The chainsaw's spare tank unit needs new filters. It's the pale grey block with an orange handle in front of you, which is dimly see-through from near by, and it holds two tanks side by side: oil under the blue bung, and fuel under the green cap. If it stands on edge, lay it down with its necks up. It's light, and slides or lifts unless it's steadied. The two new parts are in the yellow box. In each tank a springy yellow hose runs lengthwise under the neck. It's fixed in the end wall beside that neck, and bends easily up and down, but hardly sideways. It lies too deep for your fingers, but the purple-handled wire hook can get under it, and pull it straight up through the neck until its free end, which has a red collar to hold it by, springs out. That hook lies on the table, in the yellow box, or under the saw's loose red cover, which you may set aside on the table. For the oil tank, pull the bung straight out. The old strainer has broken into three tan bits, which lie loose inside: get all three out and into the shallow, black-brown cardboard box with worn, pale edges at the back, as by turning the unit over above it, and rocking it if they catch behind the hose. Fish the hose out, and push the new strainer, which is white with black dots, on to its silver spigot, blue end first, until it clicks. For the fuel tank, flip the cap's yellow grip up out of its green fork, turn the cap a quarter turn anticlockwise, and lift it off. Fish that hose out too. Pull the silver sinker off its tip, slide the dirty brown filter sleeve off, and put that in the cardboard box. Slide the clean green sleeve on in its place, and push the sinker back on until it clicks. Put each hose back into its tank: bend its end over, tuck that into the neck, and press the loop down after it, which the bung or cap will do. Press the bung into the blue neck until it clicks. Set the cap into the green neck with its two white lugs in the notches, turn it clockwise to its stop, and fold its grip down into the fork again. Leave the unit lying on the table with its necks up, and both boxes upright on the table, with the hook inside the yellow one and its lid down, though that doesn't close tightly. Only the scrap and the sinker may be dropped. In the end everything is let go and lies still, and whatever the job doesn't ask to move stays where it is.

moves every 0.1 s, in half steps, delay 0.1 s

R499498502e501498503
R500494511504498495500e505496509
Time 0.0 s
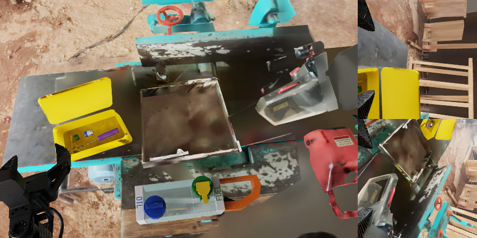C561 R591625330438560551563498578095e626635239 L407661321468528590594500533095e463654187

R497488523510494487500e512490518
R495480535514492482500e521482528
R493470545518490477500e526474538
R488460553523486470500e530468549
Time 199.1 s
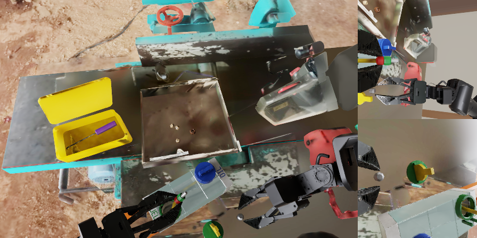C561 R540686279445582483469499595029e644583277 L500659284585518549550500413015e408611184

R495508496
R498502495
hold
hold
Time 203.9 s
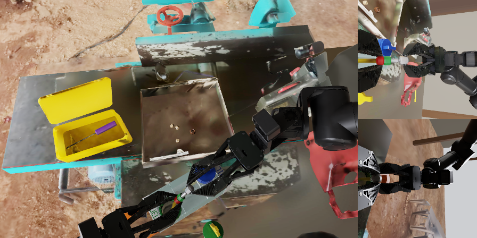C561 R504649286417527451450502587017e627587299 L500659284585518549550500413015e408611184

R490514494
R490516492
R492518493
R492518493
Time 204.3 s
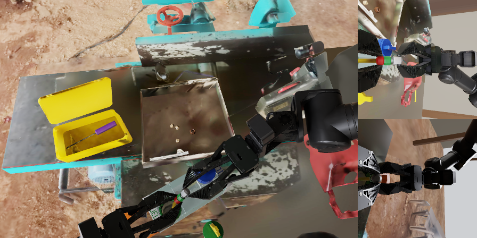C561 R502652285417527451450502587017e625588301 L500659284585518549550500414015e408611183

R491518490 L503494499
R495512491 L504492500
R500506496 L504492500
R501502496 L506490500
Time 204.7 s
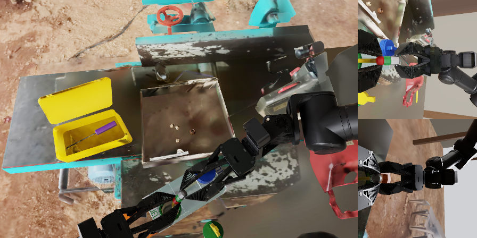C561 R500653285417527452450502587017e623589302 L499660284585519550551500414015e408611183

R505498498 L506490500
R505498498 L506490500
L504492500
R501502498 L504494500
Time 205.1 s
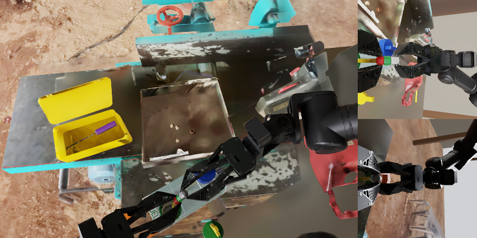C561 R501653285417527451450502587017e624588301 L500660284585518550550500414015e408611183

R501504498 L503496499
R501504496 L502496501
R501504496 L502496501
R501504498 L503496499
R501504498 L503496499
R501504496501500498514 L503496499
R501504496501500498513 L502496501
R501502498500500500511 L502496501
R500498500500500500505 L496510500
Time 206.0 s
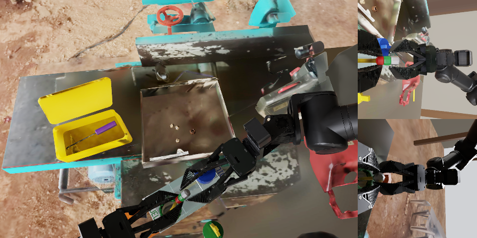C561 R501653284417527451450502587027e624588301 L501657284586517549550501413015e408611184

L494512500
L494512500
L494512500
L494512500
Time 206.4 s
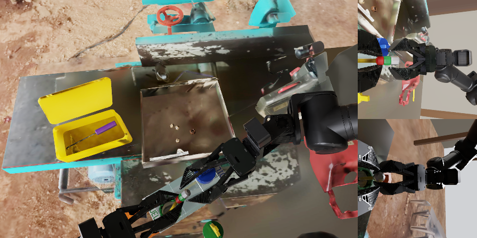C561 R501653285417528451450502587030e624588301 L501657284586516549550501413015e408611184

L494512500
L494510500
L494508500
L496506500
L497506501
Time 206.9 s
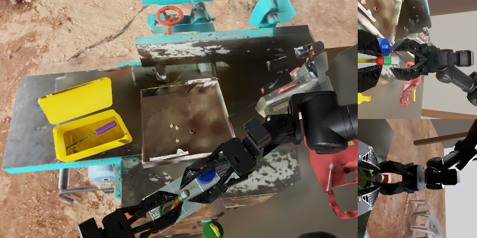C561 R501653285417528451450502587030e624588301 L501658284585517549550501413015e408611183

L497504501
L497504501
L497504501
L497504501
L497504501
L497504501
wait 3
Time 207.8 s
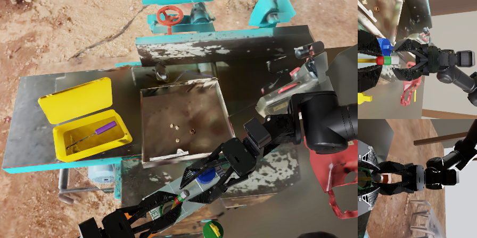C561 R501653285417528451450502587030e624588301 L500659284585518549550500413015e408611183

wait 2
R506500502 L494500498499500497540
R510498506 L491498494499500497540
R517494511502500494500 L488498491500500500540
R523492518506502490500 L485494488500500500540
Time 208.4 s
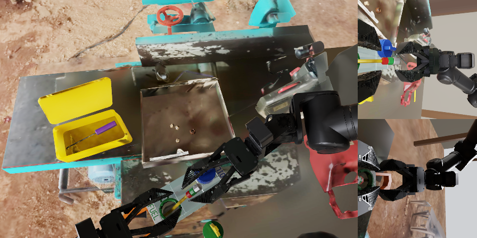C561 R503653285418529451450503586030e625587300 L499659283585518549550499414043e408610183

R519490516518500477500 L484492485500500500540
R514490514527498464500 L484494487500502500535
R507476514530496462500 L478500485498502506522
R507476516529496464500 L468506487493500512510
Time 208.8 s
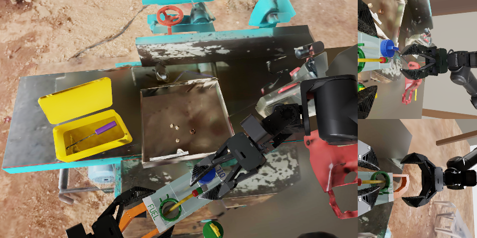C561 R508655287427552456450504587030e629582297 L495659281585519549550499413088e408608180

R506480513529496464500 L470508490492500516500
R503484510532494463500 L474508494493500519500
R496492505531494461500 L479510494490500520500
R491498501531494461500 L479510494490500520500
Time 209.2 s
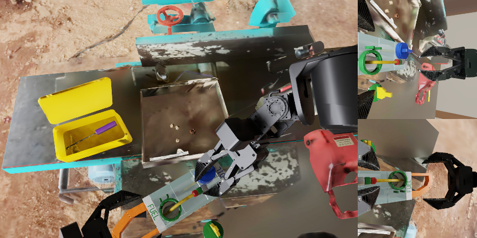C561 R511654289444576466450503587030e626576300 L489662279582531548551499414094e406603177

R490504498529494460500 L478508496492500520500
R488506497529494460500 L475510497492500520500
R487508501529494460500 L475510497492500520500
R486508499527494459500 L476512495490502520500
